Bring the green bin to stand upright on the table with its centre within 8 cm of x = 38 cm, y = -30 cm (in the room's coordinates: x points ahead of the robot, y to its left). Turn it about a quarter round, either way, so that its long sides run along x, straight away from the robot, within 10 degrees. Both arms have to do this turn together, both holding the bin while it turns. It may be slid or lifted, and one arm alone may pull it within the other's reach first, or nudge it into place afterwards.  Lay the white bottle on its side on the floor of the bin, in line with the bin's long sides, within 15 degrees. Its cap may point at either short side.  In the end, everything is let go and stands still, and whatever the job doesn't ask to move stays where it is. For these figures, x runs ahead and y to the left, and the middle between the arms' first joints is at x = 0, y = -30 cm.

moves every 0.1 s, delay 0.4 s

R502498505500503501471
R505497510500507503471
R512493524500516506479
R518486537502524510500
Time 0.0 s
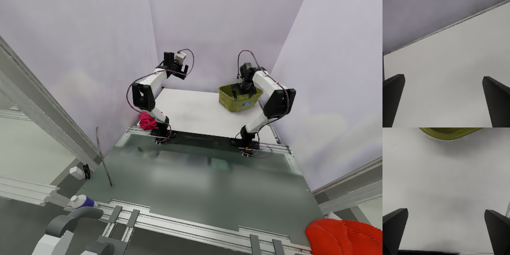C543 R602615456517580557597477503095 L483583500539521590585528456095

R526482548505531512500
R529485551506535514500
R534490549507536514500
R537494548507537514500
R542498546507537514500
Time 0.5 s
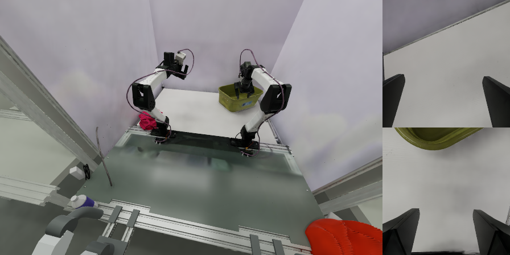C543 R605615462521583552598481491066 L483583500539521590585528456095

R546501545508537513500
R550506543508537513500
R553509540508538512500
R554511535508536511500
R553513530508534510500
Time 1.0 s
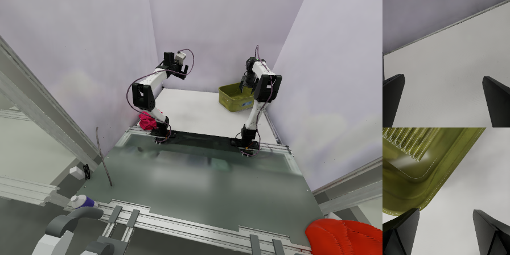C543 R620615482530585544586496449066 L483583500539521590585528456095

R541509519507527508500
R530504513506521506500
R514497508505512504500
R506492505505507502500
R501492504504504501500
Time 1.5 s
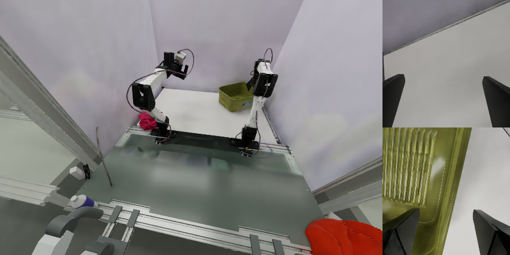C543 R642622496537587533556508417066 L483583500539521590585528456095

R501493503503503500500
R501493502503502500500
R502493502503502500500
R502493502503502500500
R502493502503502500500
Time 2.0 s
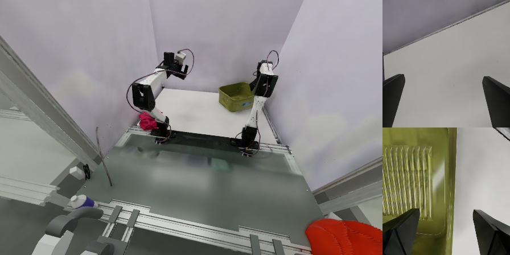C543 R647624498537587531544513411066 L483583500539521590585528456095

R501493502
R501493502
R501493502
R502493502
R502493502
R505501504
R508508507
R511521509502501499500
R513530512
R513536512503500499500
R513535513504500498500
R511527512505499498500
R509517512505499498500
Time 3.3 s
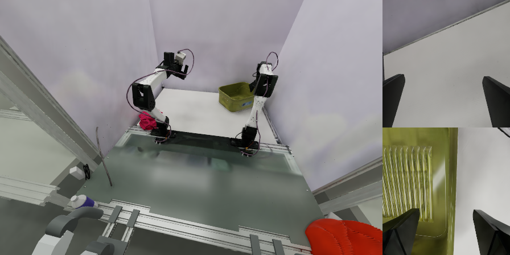C543 R647628498537588530543513411066 L483583500539521590585528456095

R508505512506499497460
R508499510505500497460
R507497507504500498460
R506496505503500498472
R505497504503500498477
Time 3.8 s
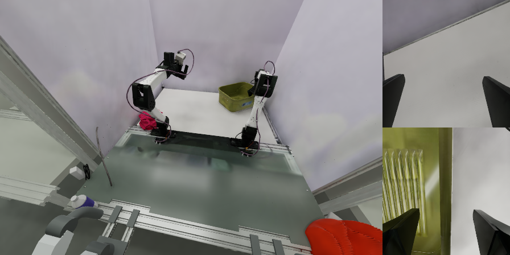C543 R649642499536589529543512410060 L483583500539521590585528456095

R505497504502500499491
R505497504503500499492
R505496504503500499492
R500496499 L508501504497503501471
R494495495 L516503509495505501471
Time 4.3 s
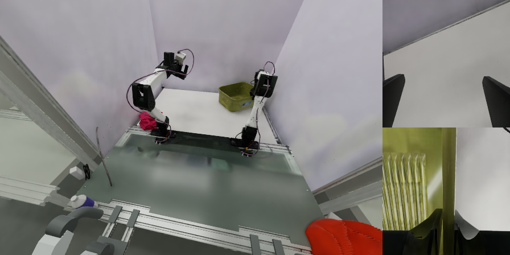C543 R650642500537588531543513411008 L483583500539521590585528456095

R480493482 L538510519488512503479
R467490469501501499492 L558511525483518503500
R454490458 L575518526479524503500
R445489455500501500492 L581528523476526504500
R443490457 L581540514474526504500
R444490457 L580545506473526504500
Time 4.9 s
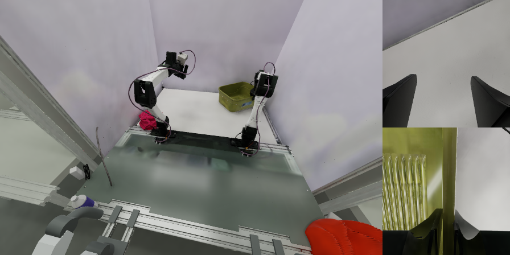C543 R649642498538587532543515411008 L488586505542529586583526450066

R448490458503502499492 L577550497472525503500
R450490458503503499492 L574553491472524503500
R456491461503504499492 L566553484474522503500
R462491465503504498492 L560553478475520503500
R475491475503505498492 L543539477480516502500
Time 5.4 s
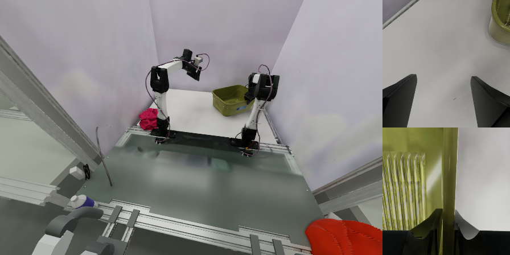C543 R629642480537588530543513411008 L519601516561555558563511423066

R485491483504505498492 L530525479485512500500
R495490491504504498492 L515508483490508499500
R500491496504504497492 L508496487495505498500
R501490498503503497492 L506491492497504497500
R502490500504502497492 L505492494498503497500
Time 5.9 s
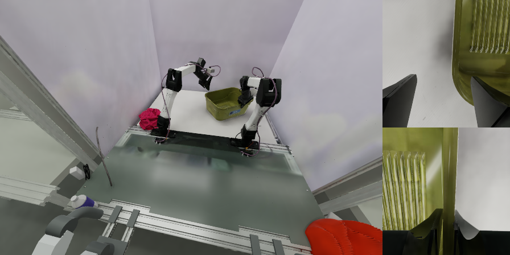C543 R612642466536588529543512410008 L542624514566571525544490411066

R502490500504502497492 L504493495498503497500
R502490500504502497492 L504494495499503498500
R503490500504502497492 L504494495499503498500
R503490500504502497492 L504494495499503498500
R503490500504502497492 L504494496499503498500
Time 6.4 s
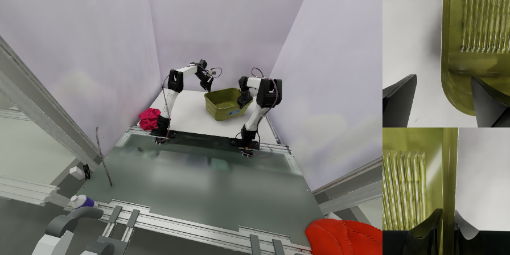C543 R611642464537588529541513410008 L544625512566572519541485410066

R502490500504502497492 L504494496499503498500
R503490500503502497492 L504494496499503498500
R503490501503502497492 L504495496499503498500
R503490502504501497492 L504495496499503498500
R503490502504501497492 L504496497499502498500
R503491502504501497492 L503497497
R503491502504501497492 L503498497
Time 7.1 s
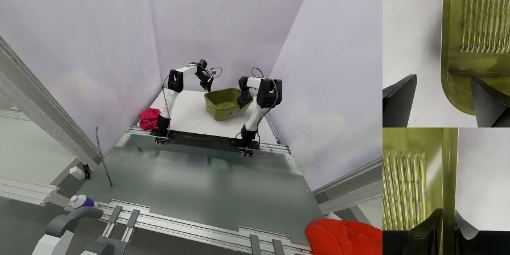C543 R611642464537588529540512409008 L544625512567572518541485410066

R503491503504501497492 L503498498
R503491503504501497492 L503498498
R503490503504501497492 L503498498
R503491503504501497492 L503498497
R503491503504501497492 L503498497
R503491503504501497492 L503498497
R503491503504501497492 L503498498
R503491503504501497492 L503498498
R503491503503501497492 L502498498
R503492504503501498492 L502498498
R502494505503501499492 L502498498
R502495505503501499492 L502498498
R502495505503501499492 L502498499
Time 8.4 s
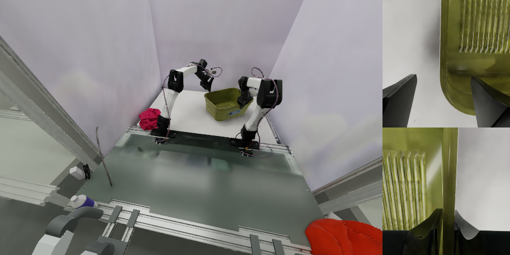C543 R611641463538588529540512409008 L545624511567572517540484410066

R502495505503501499492 L508505499
R502495505503501499492 L514512500
R502495505503501499492 L520524501
R502495505503501499492 L525534501
R502496505 L522541502
R502496505 L517546503
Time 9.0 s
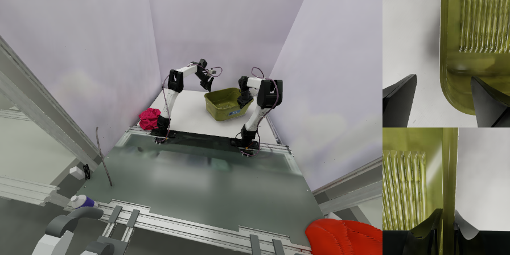C543 R611641463538588529541512409008 L545624511568572517540484410066

R501497505 L510537506501496500500
R501497505 L506528509502496499500
R501497505 L504514509503496499460
R501497505 L504507508503497499460
R501497505 L502505506502497500460
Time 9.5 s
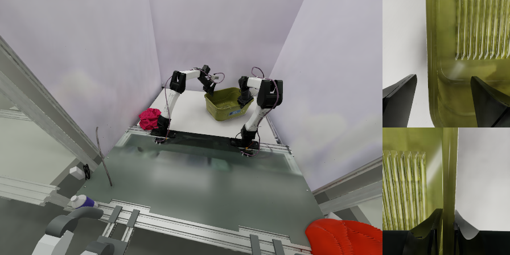C543 R611640463539587529540512409008 L552636509568572513537482409066

R501497505 L501506504502497500471
R501497505 L500507504501497501476
R501497505 L500507502500497501490
R501497505 L500507501501500501491
R501497505 L500507501501500501491
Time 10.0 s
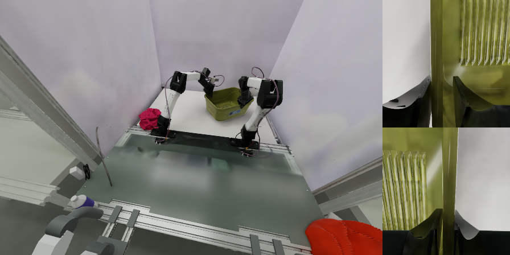C543 R611640463539587529540512409008 L553640510569571515538482409017

R501497505 L500507501
R498497508502497500492 L492506497501496501491
R496497511502494500492 L484505494501493501491
R490496517502488500492 L471504487501488501491
R485497521501483501492 L460504480499483502491
R482498521500483502492 L458504477497483503491
R478500525500480503492 L456502475496481504491
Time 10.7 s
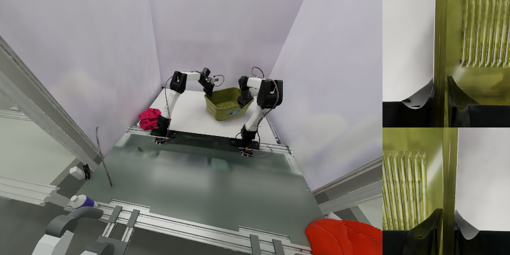C543 R611640463539587530541513410008 L553640511569570518540483410009

R476500530500479503492 L455500475497480503492
R477500530501480503492 L458499477497481503492
R473500532501478504492 L456499474497480502492
R471501534502477504492 L457499474498479501492
R474499533503479503492 L462498477498481501492
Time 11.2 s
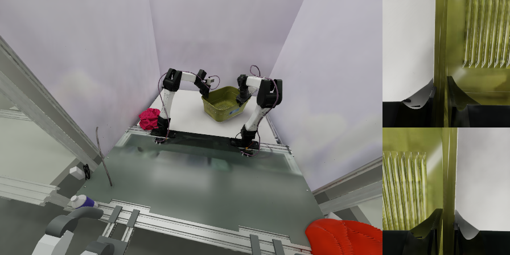C543 R608638467536586536555512417008 L543640505565569531555484418009

R469500534502478504492 L461498475498480501492
R468499536502477504492 L461498474499478501492
R472499532502479504492 L467499477499481501492
R467499534502477504492 L465498474499478501492
R464499536502476504492 L465499473500477501492
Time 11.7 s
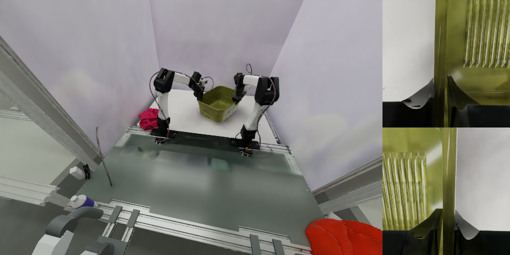C543 R601639475527587542572511432008 L528640496556571544573484433009

R468499531502479504492 L471500477500481501492
R462499533502478505492 L469499476500480501492
R460499533502477506492 L470499475500479501492
R464500529502480505492 L474500478500482501492
R458502529501478506492 L472501475500480501492
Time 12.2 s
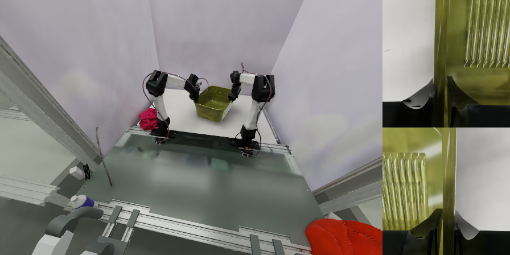C543 R592638484517587546586510450008 L517640488544571555586484452009

R455502528501477506492 L473502474500480501492
R460501526501480506492 L477502478500482501492
R459502523500480506492 L477502479500483501492
R460503520499481506492 L480503480499485501492
R464502518499483506492 L483503483500487501492
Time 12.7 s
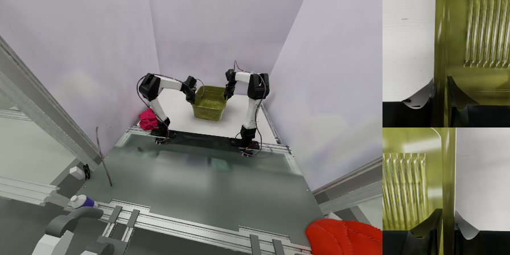C543 R583638493507587549595510469009 L508640480531571564595484472009

R467503514499486506492 L484503485500489502492
R475504507499490507540 L488502489500493502540
R480503503499492507540 L491502492500496502540
R483503501498493506534 L492501495500498501534
R486510494495493505500 L491500498501497501500
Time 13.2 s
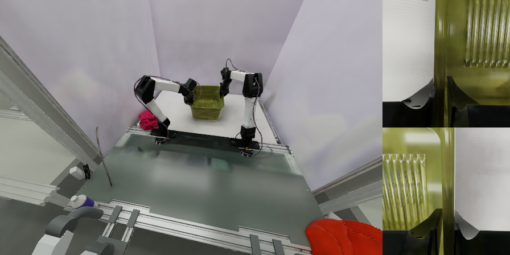C543 R574638501498587550599509487009 L503640474518570569598484490009

R487513490493493504500 L492500498501497501500
R488515489492494504500 L492501498501497501500
R488515489492494504500 L491501498501497501500
R488504488492494504507 L491490498501497501507
R488492487492494504507 L491479497501497501507
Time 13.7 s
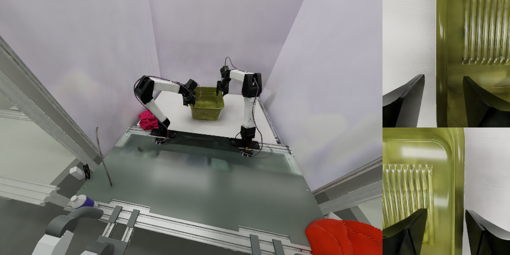C543 R571635506495583555599512490047 L503640472517571568598485492047

R490476482493494503506 L490462491502497501506
R492469474492494503500 L492446486503497499500
R493477466490494502500 L491448482504496499500
R494482462489494502500 L485459480503495501500
R493496465488493502500 L481481487502494504500
R492507471488493502500 L481495494500493505500
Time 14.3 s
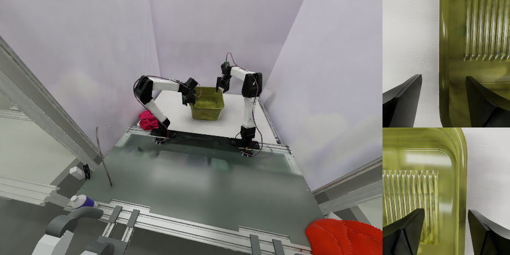C543 R571626508494580559599514490054 L502636471517572567598485491054

R491519476487493502500 L484500500501493504500
R491524479486493502500 L488500502501494503500
R490523480487493502500 L490498504502495502500
R490523481487493502500 L491497504503495502500
R490522482488493502500 L491497504503495502500
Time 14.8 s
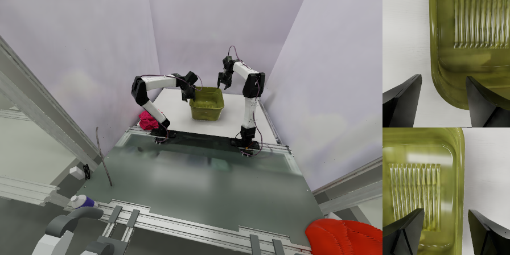C543 R571617503494580559599514491054 L502625464519572567598484490054

R490522482488493502500 L492497504503495501500
R490522482488493502500 L491497505503495502500
R490522482488493502500 L491497505503495502500
R490522482488493502500 L491497504503495502500
R491521484488494502500 L491497505503495502500
R493519487490495501500 L491497505503495502500
R495517491493496500500 L491497505503495502500
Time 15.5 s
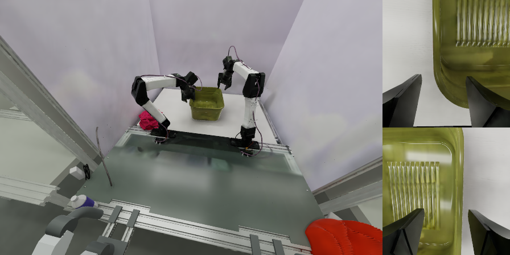C543 R571617503494581558599514490054 L501625464518573566598484490054

R497514495495497500500 L492497504503496502500
R498512497496497500500 L492497504503496502500
R498511497496498500500 L492497504503496501500
R498510498497498499500 L493497504503496501500
R499510498497498499500 L493497504503496501500
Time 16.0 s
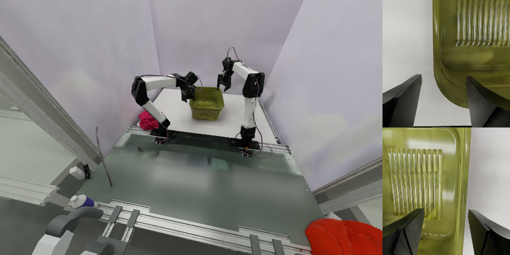C543 R570620499490585552598516493054 L501625464518573566598484491054

R499510498497498499500 L493497503503496501500
R499510498497498499500 L493497504503496501500
R499510498497498499500 L493497503502496501500
R499510498497498499500 L493497503502496501500
R499510498497498499500 L493497503502497501500
R499509498497499500500 L494497503503497501500
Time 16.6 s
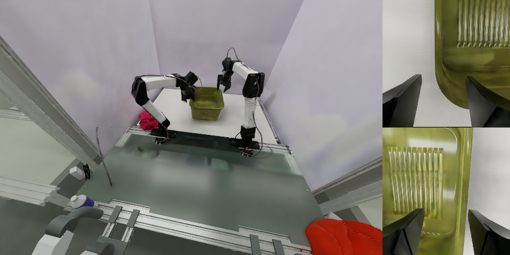C543 R569620499490585552598516493054 L501625464517572567598484491054

R499507499 L494497503503497501500
R499503499 L494497503503497501500
R500502500 L494497504502497501500
R500502500 L494497504503497501500
R500502500 L494497504503497501500
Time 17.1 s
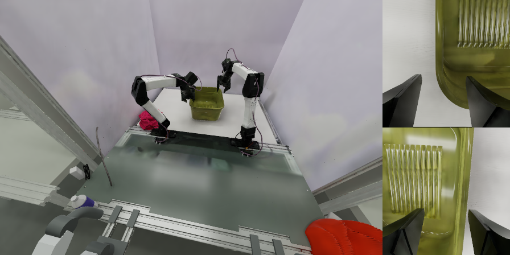C543 R569622498490586550599515494054 L501625464517572567598485492054

L494497503503497501500
L494497503502497501500
L494497503502497501500
L494497504503497501500
L494497503503497501500
L494497503503497501500
L494497503502497501500
L494497504502497501500
L494497504502497501500
R508497497 L486493506502496502540
R515495494 L478490510501495504540
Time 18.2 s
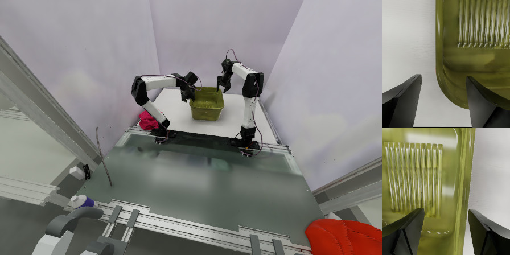C543 R569623498489587549599515494054 L501625464517572567598485492054

R529490488 L454480515499492507529
R541483483 L435470519497490509500
R550474480503501500500 L419463512495489510500
R551467479505500500500 L412463502493490510500
R538471481505499500500 L411468486492491509500
R527479484503498500500 L412473475491491509500
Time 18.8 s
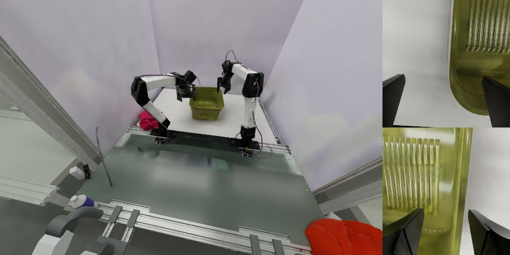C543 R572625497489588545599515495054 L494623468510574567599488499094

R514488488502497500500 L420476464491489507500
R507492492 L427478459493488505500
R503492493 L437481455495486503500
R503489495 L444484453497484502500
R503489495 L453487453500482502500
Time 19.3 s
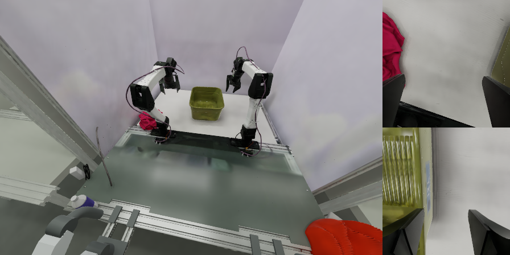C543 R588618492491587548599515493054 L460609471488577563597495524094

R504489495 L458488456502479502500
R504489496 L462491459505477502500
R503489496503501501500 L463491462507474503500
R504489496503501501500 L466491464509473505500
R504489496503501501500 L467492466509473506500
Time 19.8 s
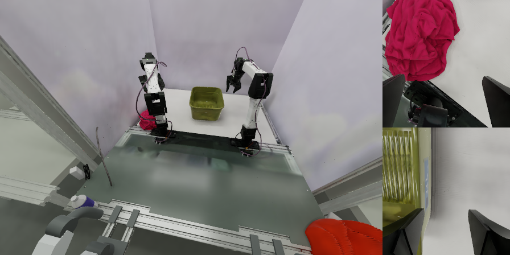C543 R588619491489588547599515495054 L432602456468578554585498553094

R504489495503501501500 L467492467509474508500
R504489496503501501500 L465491467509473509500
R504489496503501501500 L464487466509474511500
R504489496503501500500 L464484464508476513500
R504489496503501500500 L466479460506477516500
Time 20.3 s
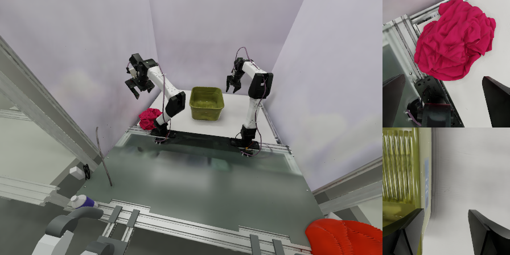C543 R588619491489588547599515495054 L418598438443571541554495584094

R504489496503501500500 L467475458504479517500
R504489496503501500500 L469471454502482518500
R504489496503501500500 L469468450500483519500
R504490496503501500500 L470465440497484520500
R504492497 L469461434494486521500
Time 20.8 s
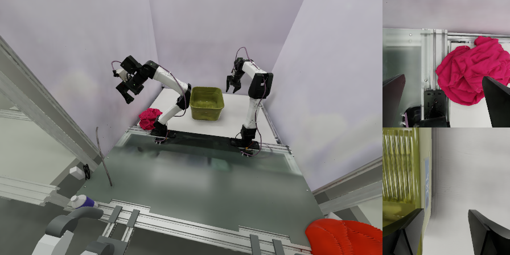C543 R588619491489588546599515495054 L406594420422561517514490599094

R503496499 L472462425491488520500
R503501500 L474463420488490519500
R502503501 L477469416486492517500
R502502501 L480474413485492515500
R502503501 L484483412485493513500
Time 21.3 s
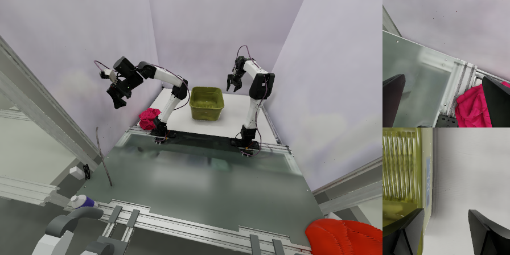C543 R588616490489586549599515495054 L398587395412547488481489597094

R502502501 L486493411485493511500
R502502501 L489506412486494510500
R502502501 L489515413487494509500
R502502501 L491524415488495508500
R502502501 L492528416489494507500
